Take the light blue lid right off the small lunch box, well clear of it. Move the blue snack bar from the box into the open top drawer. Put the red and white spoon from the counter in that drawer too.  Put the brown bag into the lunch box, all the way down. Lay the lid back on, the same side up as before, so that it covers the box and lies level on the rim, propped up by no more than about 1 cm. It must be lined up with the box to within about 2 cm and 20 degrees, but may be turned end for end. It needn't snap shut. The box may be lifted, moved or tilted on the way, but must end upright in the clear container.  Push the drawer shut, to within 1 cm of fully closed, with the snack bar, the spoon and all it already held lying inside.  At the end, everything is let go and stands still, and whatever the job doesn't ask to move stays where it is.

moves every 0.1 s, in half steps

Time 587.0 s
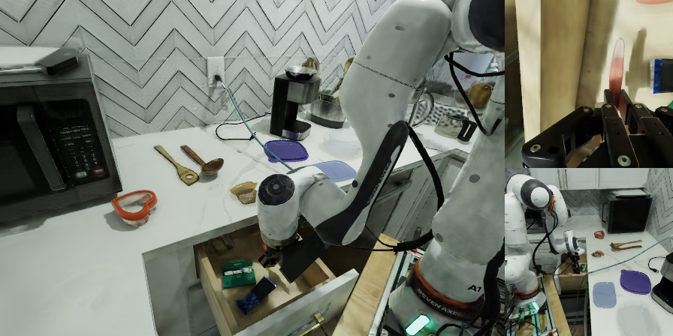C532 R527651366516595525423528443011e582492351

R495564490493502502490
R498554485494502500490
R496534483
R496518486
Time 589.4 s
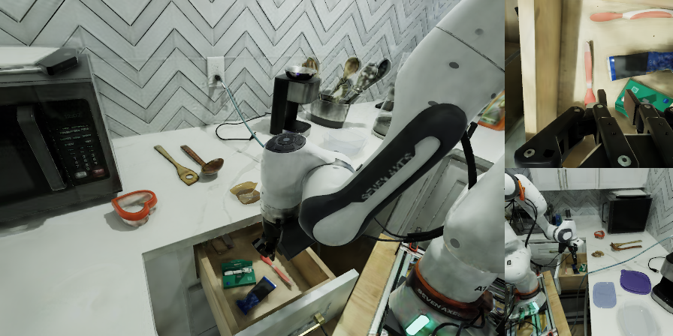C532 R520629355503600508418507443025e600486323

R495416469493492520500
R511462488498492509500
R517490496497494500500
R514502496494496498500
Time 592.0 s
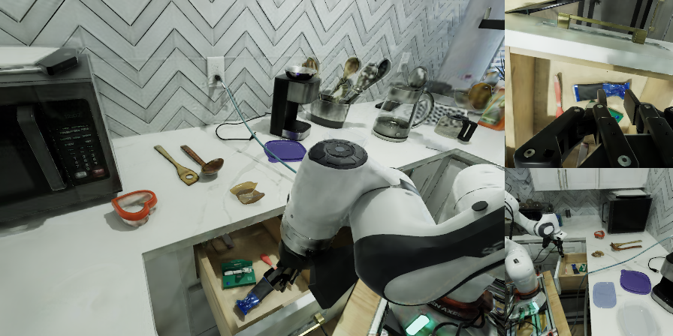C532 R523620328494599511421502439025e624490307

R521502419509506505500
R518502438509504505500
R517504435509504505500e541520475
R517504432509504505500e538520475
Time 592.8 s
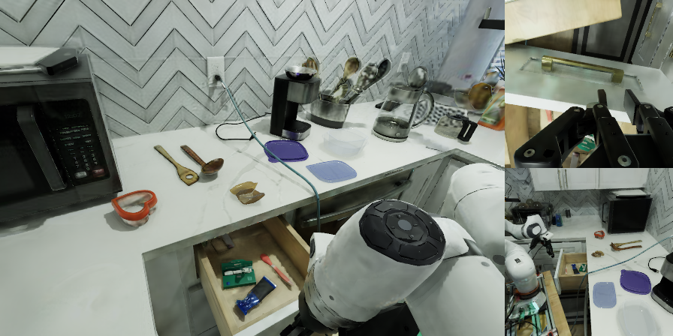C532 R528624308491598519421505439025e630494301

R491574486
R486586504496504502500
R485580508
R482564514494502500500
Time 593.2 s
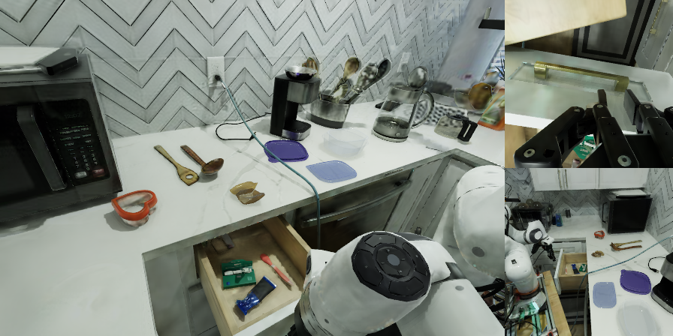C532 R527634310491597521420506440025e619492299

R475544516492502501500
R470526522493502502500
R466516526495500503500e439492521
R459508541498500506500
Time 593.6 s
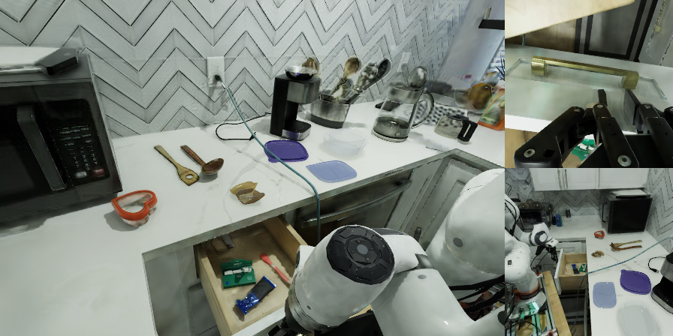C532 R525638315493598520418506442025e608491301

R451504558503498508500
R448500571506498511500
R447500581509498511500
R447500584509498511500
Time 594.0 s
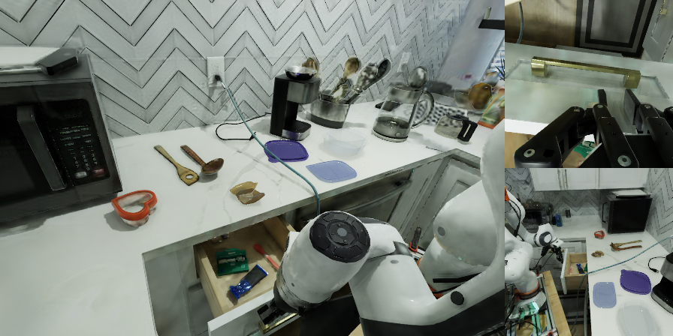C532 R520639326490597524417505444025e602491300

R446498585511498512500
R454498558508496509500
R454496558509496511500
R451496561511496512500
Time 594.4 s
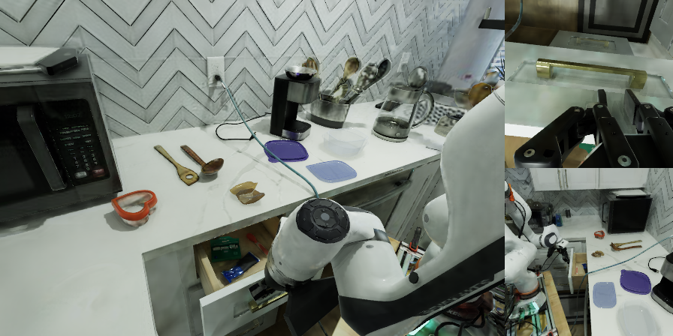C532 R516639338488595528416506446025e595492300

R445494571512496513500
R454494555509496511500
R450492565511496512500
R446492570511496512500
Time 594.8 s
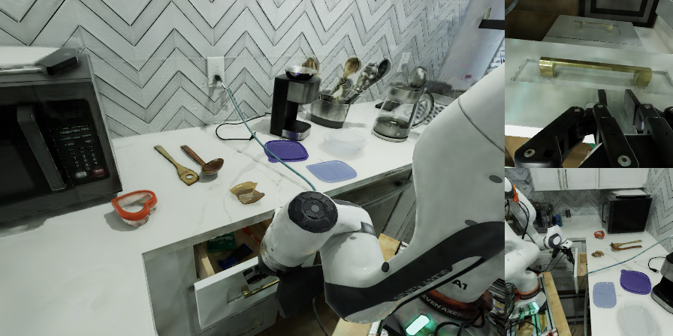C532 R512639348486594532415506447025e589494299

R442492572512496513500
R448492558511496512500
R451492555511496512500
R453492544509496511500
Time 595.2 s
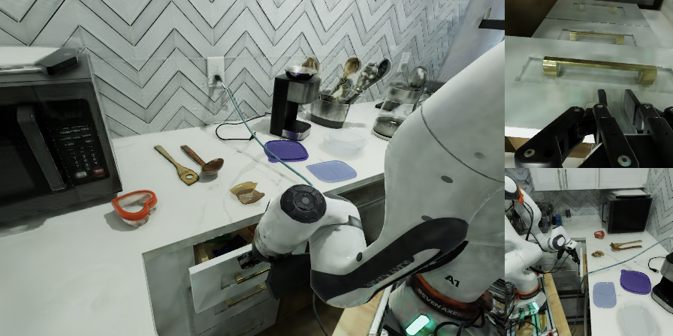C532 R508639358484592537414506449025e582496299

R454492537508494509500
R455492530508494509500
R456492525506494511500
R459492520505494510500
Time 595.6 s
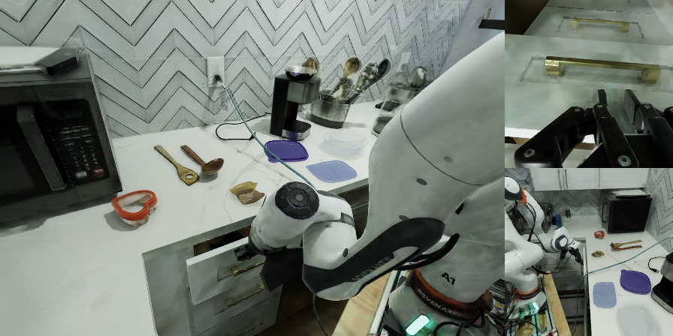C532 R506639364483590540414506450025e578498299

R461492514505492510500
R461490511505492510500
R462490509503492508500
R462492509503494508500
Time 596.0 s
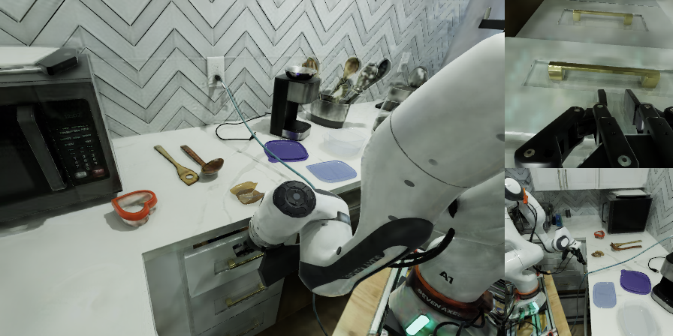C532 R505639367483589541414507450025e576499299

R463492505502494510500
R464492498502492510500
R468492493501492508500
R468492491501492508500
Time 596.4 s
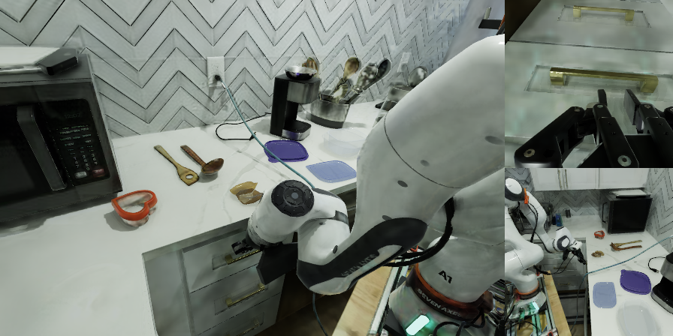C532 R504639368483589542413507450025e575500299

R468490491501492508500
R468490491501492508500
R475492492499494507500
R484496494
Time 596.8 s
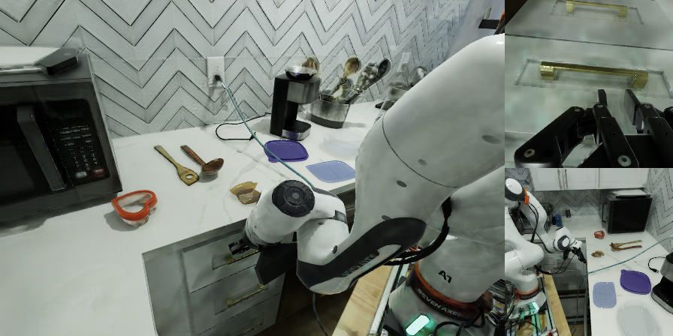C532 R501638368479588542415505447025e574500299

R493498496
R498500496
R500500497
R501502496
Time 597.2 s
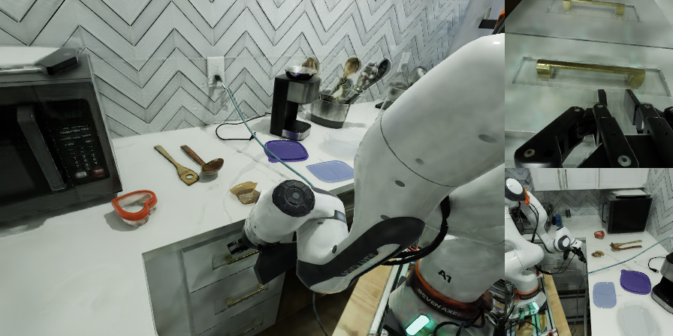C532 R500638368478588542415504447025e574500300

R501502496
hold
hold
hold
hold
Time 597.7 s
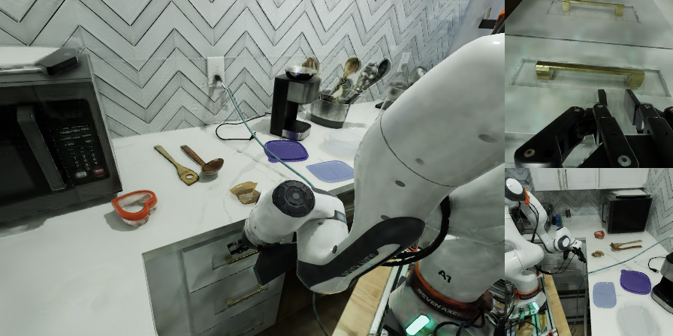C532 R500638367478588541415503447025e574500300

hold
hold
hold
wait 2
R513480482
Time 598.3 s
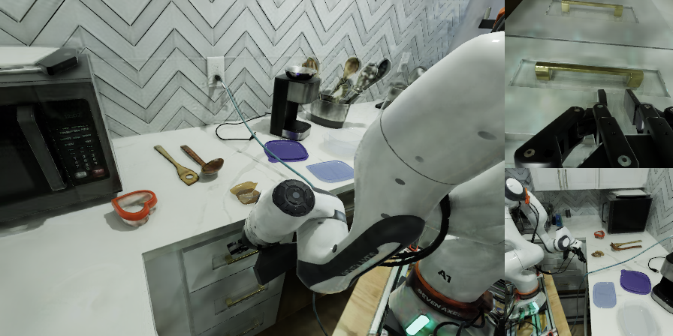C532 R500638367478588541415503447025e576499300

R522460463
R530430457497502497527
R535412454493502493527
R535392470482506490523
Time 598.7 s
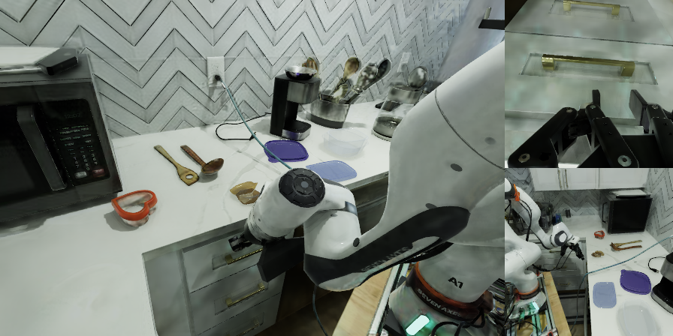C532 R502627363478588541415503448042e588495298

R533378484474504487515
R527376505468504485540
R519376517465504485535
R506394535465502485532
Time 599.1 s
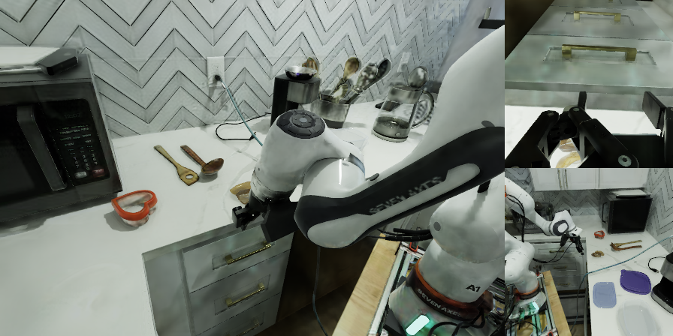C532 R505610367486594531413503451068e604490303

R497416546467502486523
R493440542471500488515
R487460545470500489506
R482470554470500489500
